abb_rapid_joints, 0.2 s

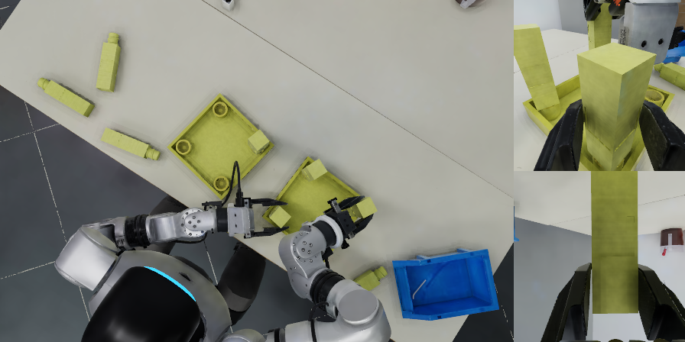R joints -100 -59 137 -37 -68 61 81, 322 -207 132, 76 -42 -50, 49 87 1, 31. L joints -2 14 -45 -19 -4 11 -5, 222 -89 81, 60 -80 -10, -80 -60 0, 42. Camera 228 -22 1043, 4 3 -100, 55 -83 0
T_ROB_R: MoveAbsJ [-100.2,-59.0,137.2,-37.4,-68.5,61.3,80.6], vmax, fine, tool0;
T_ROB_R: g_MoveTo 31.1;
T_ROB_L: MoveAbsJ [-2.1,14.4,-44.6,-19.0,-4.2,10.9,-4.8], vmax, fine, tool0;
T_ROB_L: g_MoveTo 41.6;

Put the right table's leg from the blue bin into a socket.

T_ROB_R: MoveAbsJ [-98.3,-58.0,136.1,-35.8,-70.0,61.1,80.9], vmax, fine, tool0;
T_ROB_R: g_MoveTo 0.0;
T_ROB_L: g_MoveTo 0.0;
